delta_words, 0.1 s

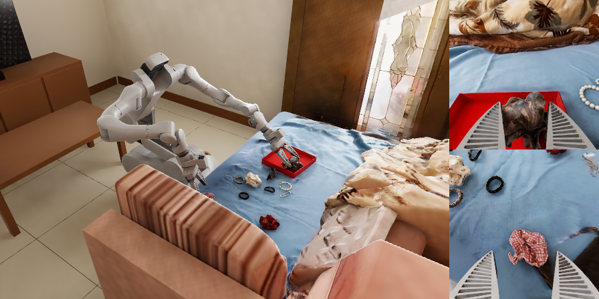R -116 1153 1311, 34 94 -5, -18 1 -98, 102. L 408 1188 1614, 65 57 -51, -66 8 -75, 79. Camera 1257, 0 56 83, 100 0 0

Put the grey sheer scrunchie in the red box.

R right 1 up 2 near 3 tipnear 1 open 1 L left 2 down 7 near 1 tipaway 0 open 19
